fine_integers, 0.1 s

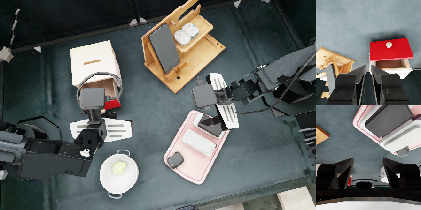R -47 -109 117, 2 55 -83, -100 2 -1, 54. L 1 144 128, 64 -16 -75, 21 98 -2, 10. Camera -181 22 665, 32 -3 -95, -22 -97 -5
-4713,-10891,11660,-18701,18978,5503,5438,125,14402,12817,2453,24107,-1250,959

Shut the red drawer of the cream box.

-8699,-9311,12054,-20425,17453,6243,5518,1874,15537,11952,464,24053,-363,714
